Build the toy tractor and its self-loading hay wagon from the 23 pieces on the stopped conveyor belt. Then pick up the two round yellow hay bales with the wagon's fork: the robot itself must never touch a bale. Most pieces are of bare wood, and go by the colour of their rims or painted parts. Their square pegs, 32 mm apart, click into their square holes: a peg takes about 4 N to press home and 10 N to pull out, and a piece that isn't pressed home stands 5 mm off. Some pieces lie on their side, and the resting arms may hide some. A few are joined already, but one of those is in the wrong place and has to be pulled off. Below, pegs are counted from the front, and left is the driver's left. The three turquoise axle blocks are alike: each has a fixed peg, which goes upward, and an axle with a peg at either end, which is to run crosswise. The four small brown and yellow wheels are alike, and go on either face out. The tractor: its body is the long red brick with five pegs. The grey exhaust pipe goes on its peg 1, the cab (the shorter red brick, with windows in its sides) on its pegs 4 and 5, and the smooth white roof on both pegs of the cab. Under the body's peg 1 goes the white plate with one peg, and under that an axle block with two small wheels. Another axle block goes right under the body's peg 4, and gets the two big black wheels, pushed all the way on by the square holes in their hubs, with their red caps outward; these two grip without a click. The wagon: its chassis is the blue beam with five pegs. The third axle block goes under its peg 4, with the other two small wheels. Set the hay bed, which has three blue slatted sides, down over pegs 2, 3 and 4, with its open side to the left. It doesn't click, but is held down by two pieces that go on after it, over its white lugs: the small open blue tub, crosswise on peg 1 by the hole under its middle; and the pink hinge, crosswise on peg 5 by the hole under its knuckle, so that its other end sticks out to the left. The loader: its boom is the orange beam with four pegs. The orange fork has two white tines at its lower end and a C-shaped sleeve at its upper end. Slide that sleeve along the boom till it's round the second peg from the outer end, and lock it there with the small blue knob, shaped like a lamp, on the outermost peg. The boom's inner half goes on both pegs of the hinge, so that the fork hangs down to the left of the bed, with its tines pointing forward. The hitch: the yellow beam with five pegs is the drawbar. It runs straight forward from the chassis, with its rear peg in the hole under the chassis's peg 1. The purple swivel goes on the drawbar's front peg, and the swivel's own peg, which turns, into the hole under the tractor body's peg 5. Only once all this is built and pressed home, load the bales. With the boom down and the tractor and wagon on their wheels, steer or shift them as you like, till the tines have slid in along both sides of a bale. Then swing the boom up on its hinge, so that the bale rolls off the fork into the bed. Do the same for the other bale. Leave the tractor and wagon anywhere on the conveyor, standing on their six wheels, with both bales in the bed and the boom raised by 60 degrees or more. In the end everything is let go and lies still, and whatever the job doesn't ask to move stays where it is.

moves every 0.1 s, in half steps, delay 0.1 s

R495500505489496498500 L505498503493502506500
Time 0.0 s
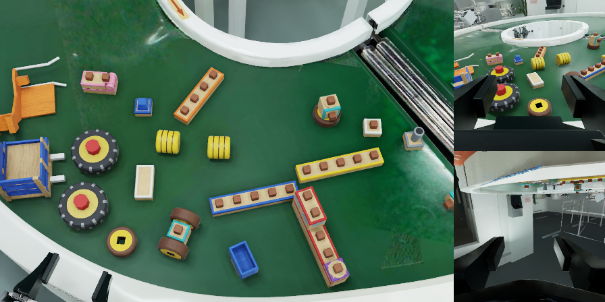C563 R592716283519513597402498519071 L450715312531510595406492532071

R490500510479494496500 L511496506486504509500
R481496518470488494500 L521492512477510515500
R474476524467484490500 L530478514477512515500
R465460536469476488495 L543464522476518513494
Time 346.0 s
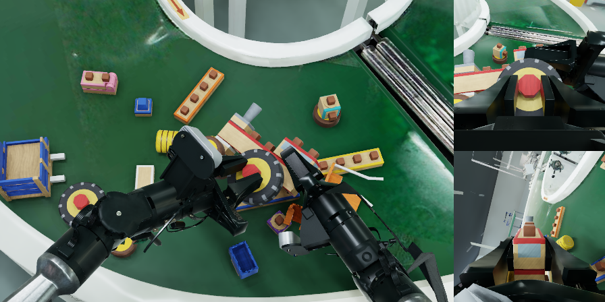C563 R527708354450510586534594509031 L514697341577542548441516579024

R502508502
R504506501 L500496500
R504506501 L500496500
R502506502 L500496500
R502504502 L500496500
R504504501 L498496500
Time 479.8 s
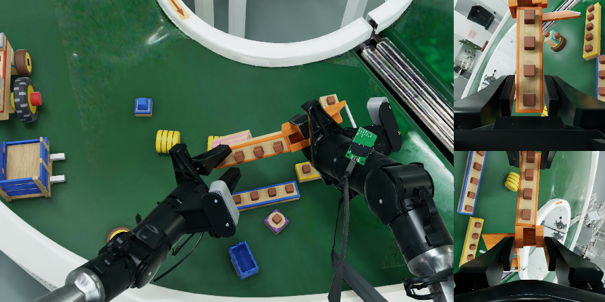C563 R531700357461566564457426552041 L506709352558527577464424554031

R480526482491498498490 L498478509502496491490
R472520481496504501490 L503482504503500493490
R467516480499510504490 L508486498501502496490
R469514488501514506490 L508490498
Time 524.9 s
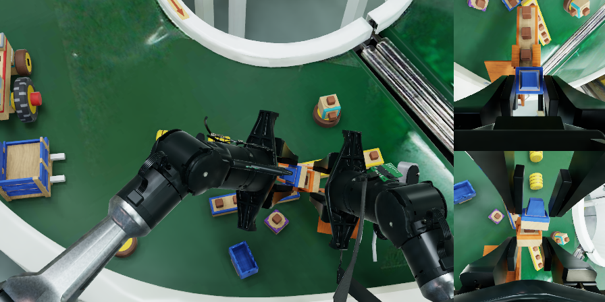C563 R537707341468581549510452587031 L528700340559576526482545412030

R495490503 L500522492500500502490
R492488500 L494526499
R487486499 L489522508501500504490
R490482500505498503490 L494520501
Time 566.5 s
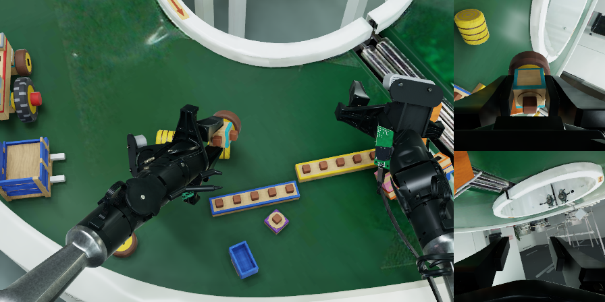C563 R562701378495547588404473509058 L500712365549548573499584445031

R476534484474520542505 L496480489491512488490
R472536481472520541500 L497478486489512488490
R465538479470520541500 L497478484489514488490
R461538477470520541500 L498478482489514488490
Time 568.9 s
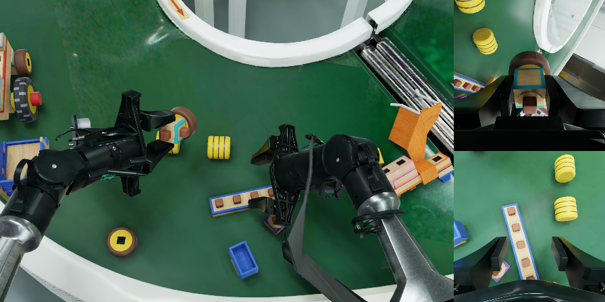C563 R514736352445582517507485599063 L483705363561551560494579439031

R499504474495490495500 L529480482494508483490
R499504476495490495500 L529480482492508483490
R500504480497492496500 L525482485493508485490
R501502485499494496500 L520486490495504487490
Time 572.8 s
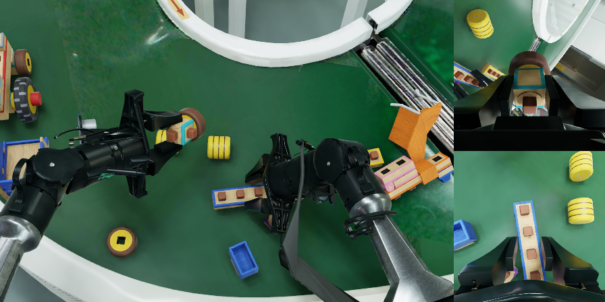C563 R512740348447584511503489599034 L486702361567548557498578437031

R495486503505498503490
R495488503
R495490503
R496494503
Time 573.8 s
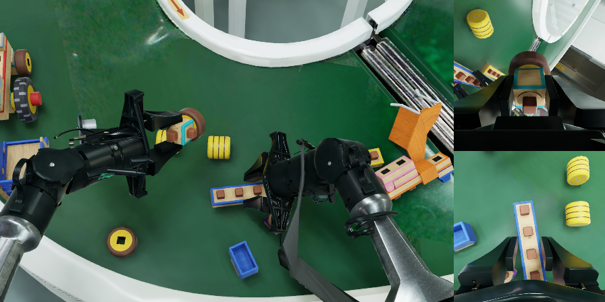C563 R512738348445583512503487599034 L486702361567548557498578437031

R582472493494532499490
R605482493489542498490
R615514493485548497490
R615538493483552495490
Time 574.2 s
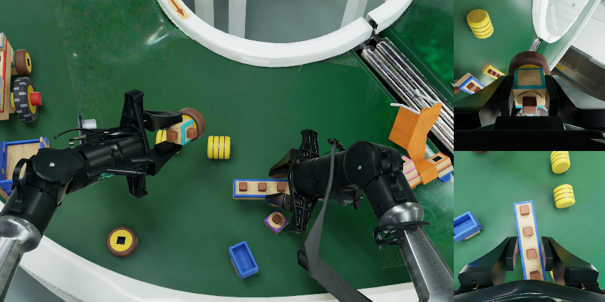C563 R523731347447583520519488598034 L486702361567548557498578437031

R602554489483550495490
R591558485483546495490
R576550482487538497490
R567544480489532496490
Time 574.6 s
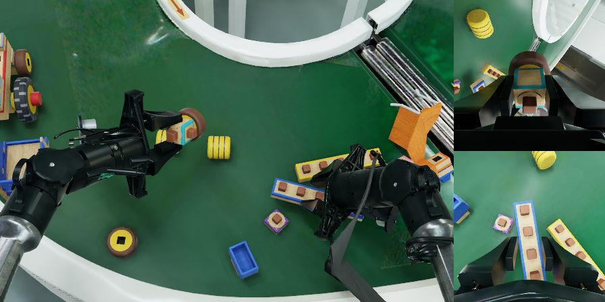C563 R539735346455585527544494590034 L486702361567548557498578437031

R544534485491520496490
R525528491493510497490
R513524493493504497490
R511526494493502497490
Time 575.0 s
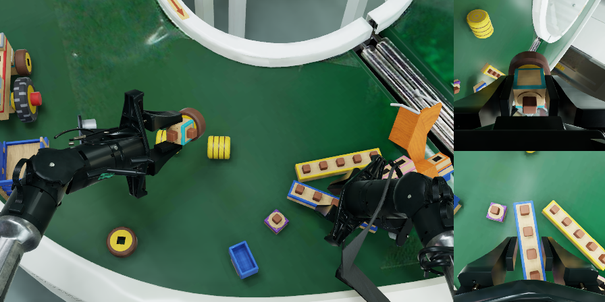C563 R545737344458585531553495585034 L486702361567548557498578437031

R509526494493502497490
R509526492493502497490
R507522494493502497490
R505518497495502497490
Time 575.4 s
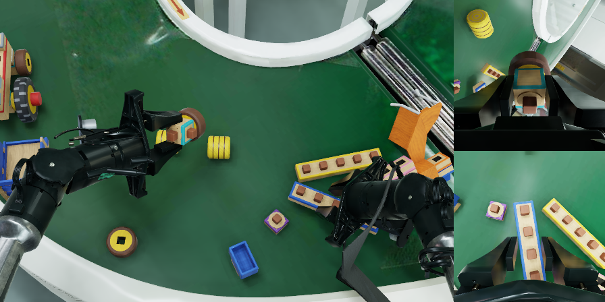C563 R545738344458586530553496585034 L486702361567548557498578437031

R504514497
R502508500
R500504500
R500502500
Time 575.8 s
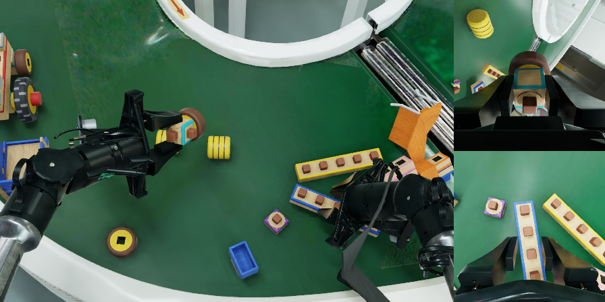C563 R546739343459587529554497584034 L486702361567548557498578437031

hold
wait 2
R495514497498498498490
R491528494
R491532494
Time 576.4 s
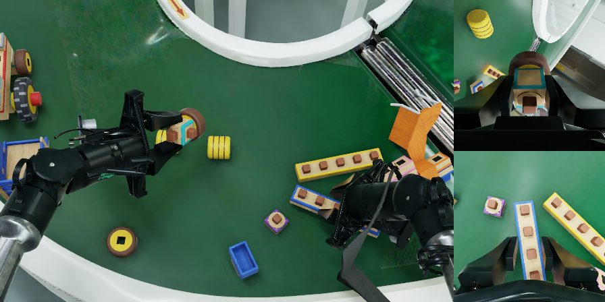C563 R546740343460587529554497584034 L486702361567548557498578437031

R493532493
R498520500
R501508506502498502490
R501506506
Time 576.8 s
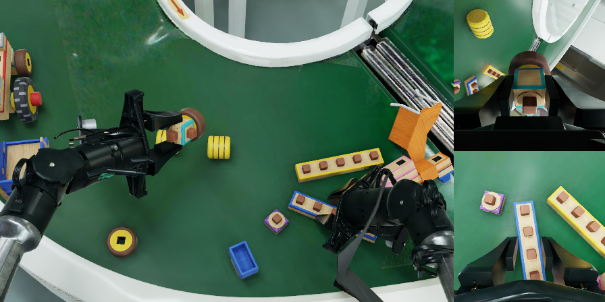C563 R546745343461588528554497584034 L486702361567548557498578437031

R501506506
R501506504
R500504502
hold
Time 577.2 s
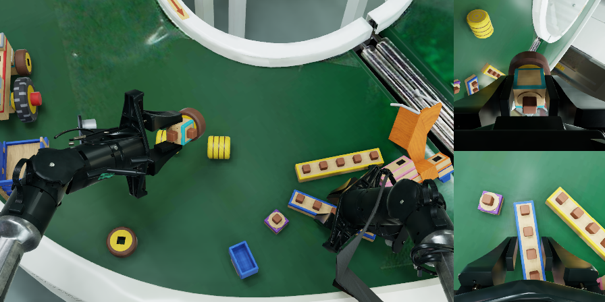C563 R546746343460587529553497584033 L486702361567548557498578437031

hold
hold
hold
hold
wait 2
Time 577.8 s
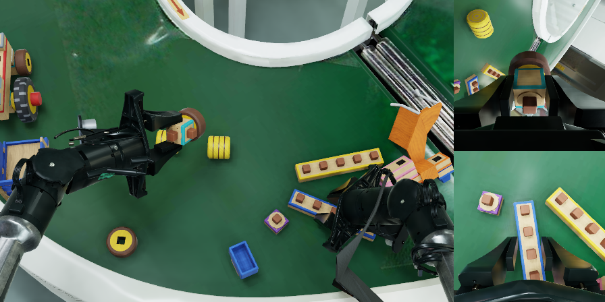C563 R546746344460587529553497585033 L486702361567548557498578437031

hold
hold
R500502498500500498520
R500502498500500498520
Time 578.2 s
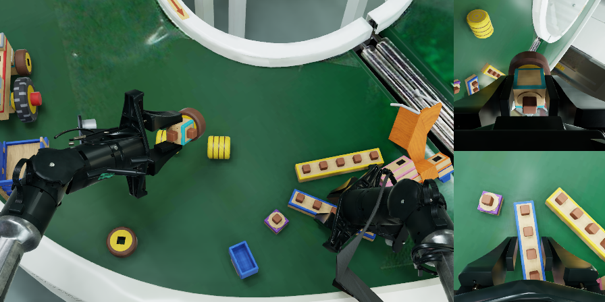C563 R546746344460587529553497585035 L486702361567548557498578437031

R500502498500500500516
hold
hold
R498496500
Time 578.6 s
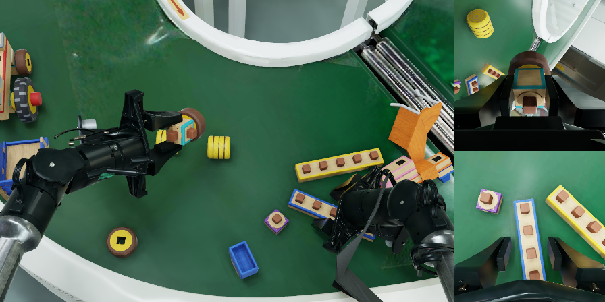C563 R546747343460587528554497584052 L486702361567548557498578437031

R498496500
R498496500
R498496500
R500494500500488502500
R500492498496476503500
R502492498495472505500
R501498496495472505500
R499500494495482505500
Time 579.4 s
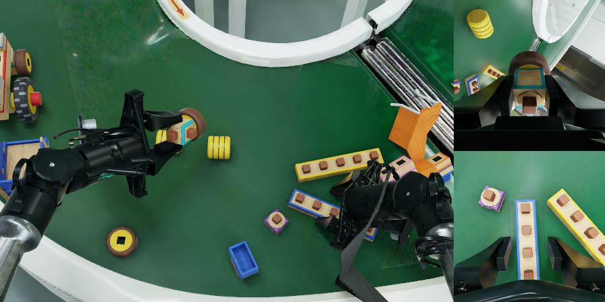C563 R547746344457587524544497590052 L486702361567548557498578437031

R497500495496490503500
R495496495496496503500
R495496495
R495496495
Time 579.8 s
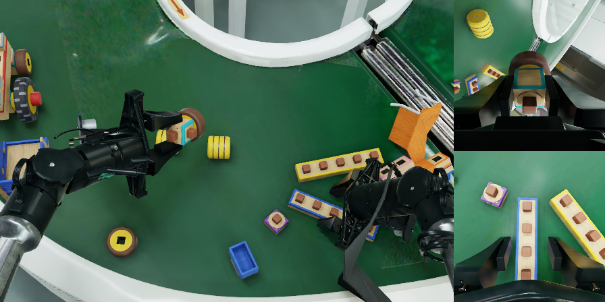C563 R547746344455587521539498592052 L486702361567548557498578437031

R495496495
R495496497
R498498498
hold
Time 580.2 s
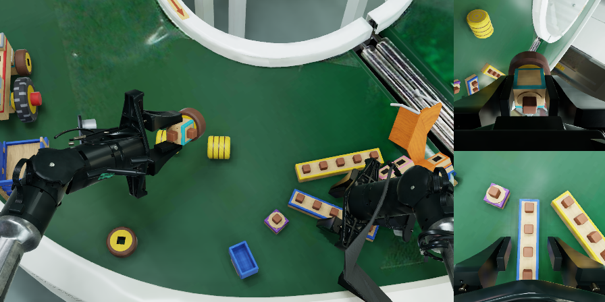C563 R546746343454587520539499592052 L486702361567548557498578437031

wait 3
R498506498
R497512496498504500500
R498512498
R500512500500504500500
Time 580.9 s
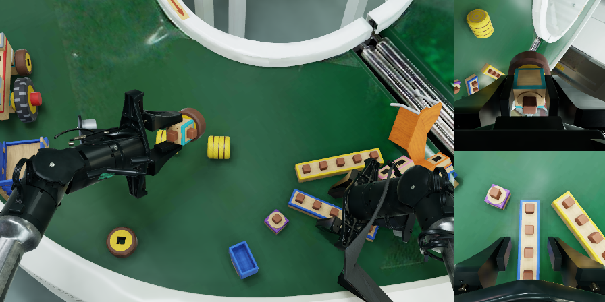C563 R546746343453586520539500592052 L486702361567548557498578437031

R500510500
R500508500
R500508500500504500460
R500508498500504498460
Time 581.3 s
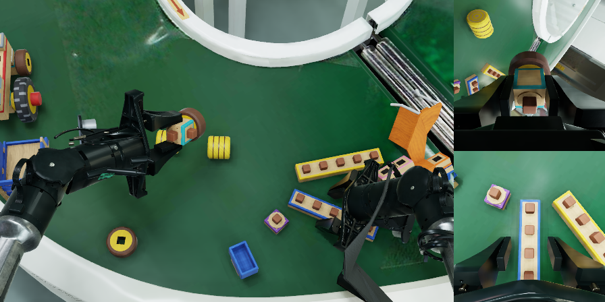C563 R546746343453586520539500592045 L486702361567548557498578437031

R500508498500502498464
R500506498500502498470
R500506498500502498470
R500506498500502498470
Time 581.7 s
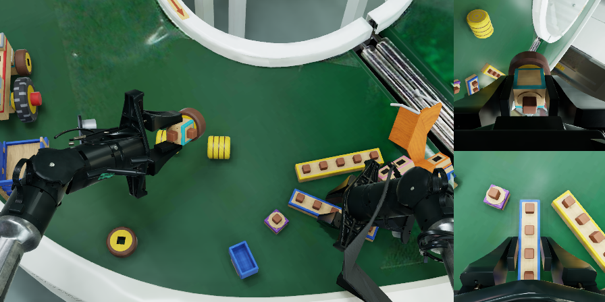C563 R546747343453586520540500591031 L486702361567548557498578437031

R498486500
R496464501502498500490
R498454500
R499444504
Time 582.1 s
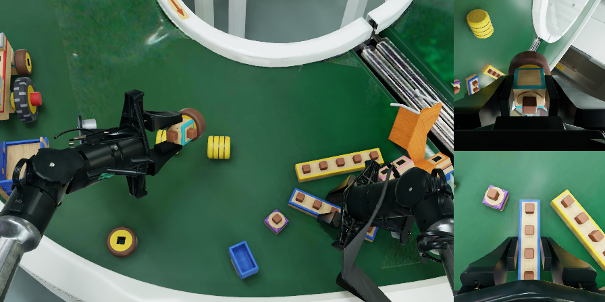C563 R546746343454587521542500591031 L486702361567548557498578437031

R500448500
R502458498500498502490
R504468497
R504474499
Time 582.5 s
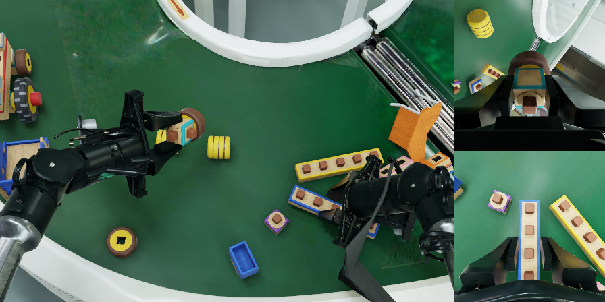C563 R546742343454587520541500591031 L486702361567548557498578437031

R504474501
R505474503
R505476503
R505476503
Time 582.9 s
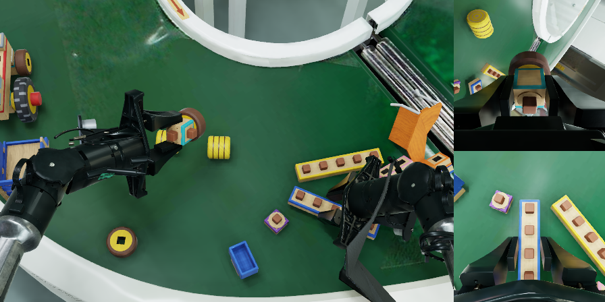C563 R546742343454587520541501591031 L486702361567548557498578437031

R503480504
R501486504
R500494502
hold
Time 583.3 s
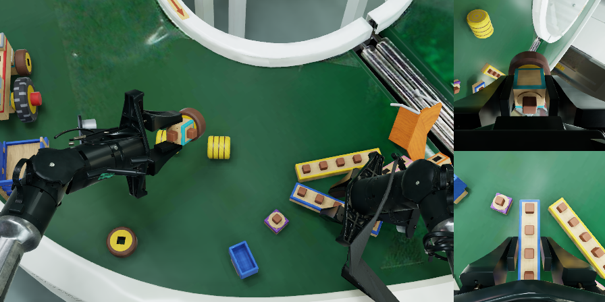C563 R546739343454586520541500591031 L486702361567548557498578437031

hold
hold
R507496496508496488490
R513492493516492478490
R521490492526486468490
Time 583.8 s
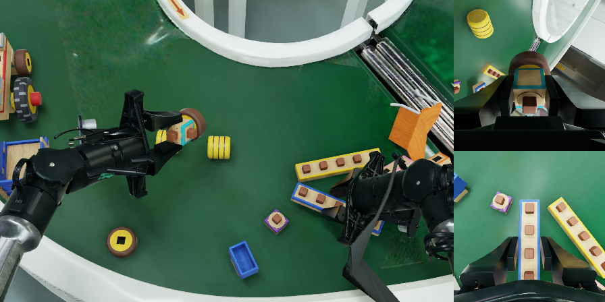C563 R547738343456587521539498592031 L486702361567548557498578437031

R525490493533484463490
R529488502540480457490 L509500496500504502490
R531486512545476452490 L519498494503508504490
R529480521549472451490 L529498490503514505490
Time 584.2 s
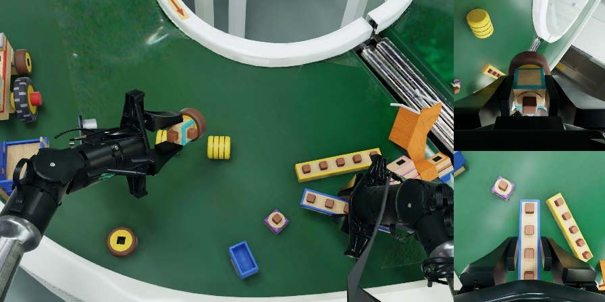C563 R551735340470590532528476593031 L487702361567548557497578438031

R526476529551470451490 L532498489503516505490
R519470535553466452490 L534498487504518507490
R512464540556462454490 L536498486506518509490
R500458541556458456490 L538500484506520509490
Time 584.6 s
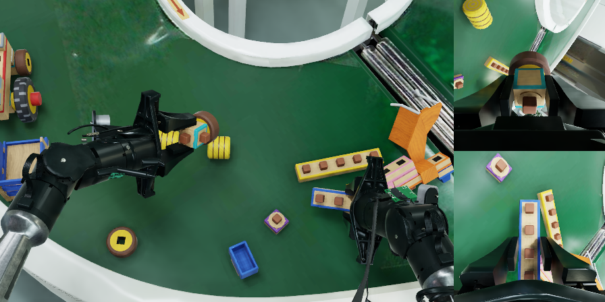C563 R554731342484586549505451587031 L492702359571549551489579439031

R489454543556456456490 L540500484506520509490
R474450542557454458490 L541500483506522511490
R461446539559450459490 L541498483508522511490
R447446531560446463490 L541498481509522512490
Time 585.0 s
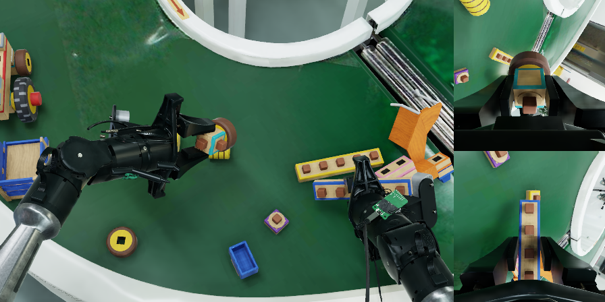C563 R554726345489575565477434571031 L499702356574551544479579443031

R434444526558442466490 L539498480509522512490
R419444515557438468490 L539500480508522511490
R409444504555436470490 L537500482508520511490
R398448490554434473490 L535500483510518510490
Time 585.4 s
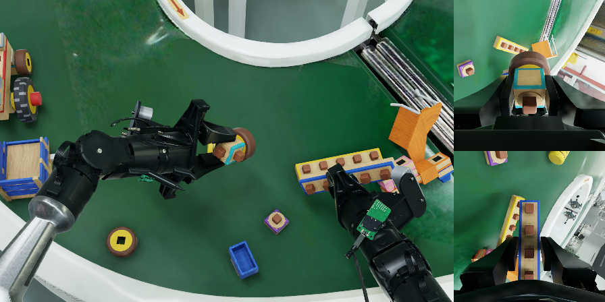C563 R547721347481561577449427545031 L506702352576555535466579449031

R392450479552432475490 L533498483510518510490
R384456463549430480490 L529498484510518508490
R380462451546428484490 L528498486510516508490
R385468440542432487490 L526498487509514506490
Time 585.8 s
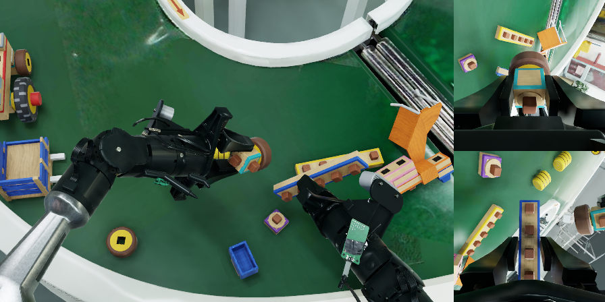C563 R534716343464548580431429511031 L512703349577558528457579456031

R390472433537434490490 L524496487509512506490
R405476434531442494490 L522496489509512506490
R416480438526448497490 L521496492509510506490
R433484451520460500490 L517494492507510505490
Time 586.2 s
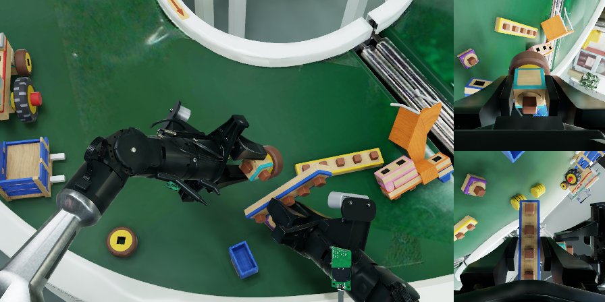C563 R523715334445540573427435481031 L516704346576560523450578462031

R445486462515468503490 L515494493507508505490
R458486474511476504490 L510494498507504503490
R465486481509482504490 L504494501506500501490
R468488484507484507490 L501492504
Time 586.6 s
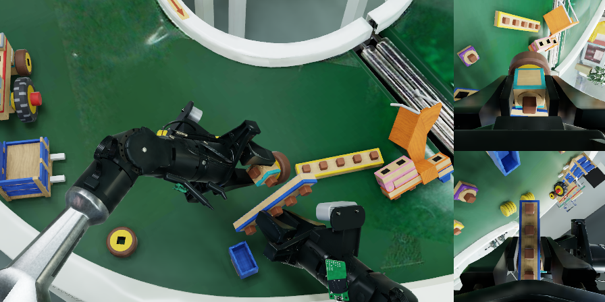C563 R519714331439538569428438471031 L519704344576562520446577466031

R469488486506484507490 L499490506
R471490488506486507490 L498490509
R471490488506486507490 L498490509
R473490489506488507490 L497490507
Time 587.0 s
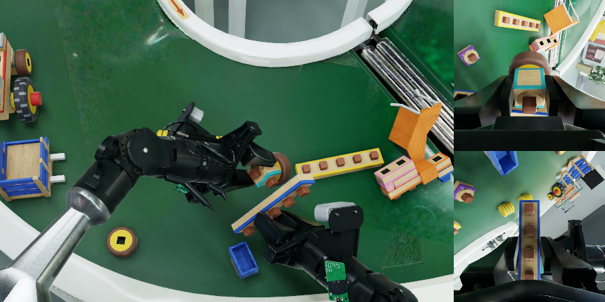C563 R518713330437537568428438469031 L519704344576562520445577466031

R480494492503490505490 L499492506
R489500494503494504490 L499492506
R496502499 L499494504
R498502500 L498496500
